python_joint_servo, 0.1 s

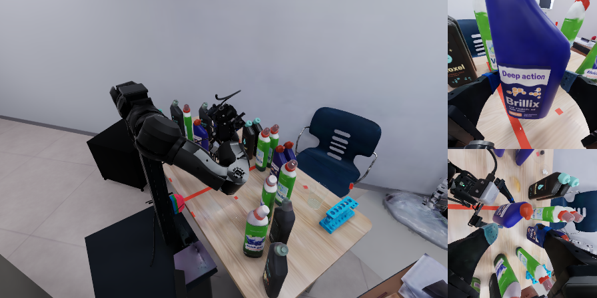R joints 57 46 -52 119 53 34 -70, 302 -42 298, 42 46 -78, 88 1 47, 55. L joints -7 -12 44 65 -21 5 -24, 337 -28 133, 85 -52 -8, -52 -85 7, 87. Camera -120 -639 784, 44 66 -60, 83 -55 0
right.servo_j([0.995, 0.806, -0.902, 2.082, 0.933, 0.601, -1.222])
right.gripper.move(0.055)
left.servo_j([-0.116, -0.205, 0.773, 1.143, -0.358, 0.083, -0.416])
left.gripper.move(0.087)

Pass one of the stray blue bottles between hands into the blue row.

right.servo_j([1.108, 0.801, -0.991, 2.081, 0.959, 0.581, -1.265])
right.gripper.move(0.056)
left.servo_j([-0.181, -0.144, 0.796, 1.103, -0.300, 0.134, -0.429])
left.gripper.move(0.047)
